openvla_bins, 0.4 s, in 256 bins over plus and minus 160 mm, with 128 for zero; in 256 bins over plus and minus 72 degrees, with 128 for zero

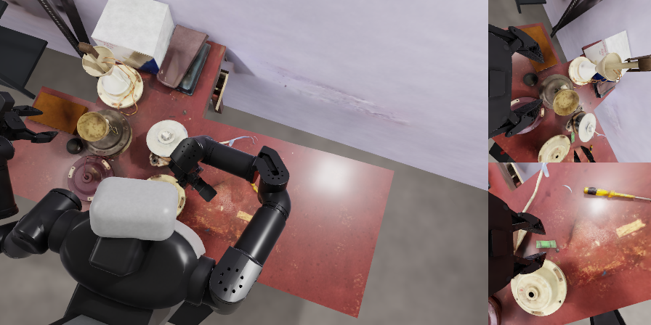R -202 63 1251, -4 17 98, -69 71 -15, 48. L -681 -141 1133, 43 -18 89, 66 74 -16, 92. Camera 1307, 0 -21 -98

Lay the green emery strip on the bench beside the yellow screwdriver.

124 130 153 126 130 127 133 128 128 128 128 128 128 255
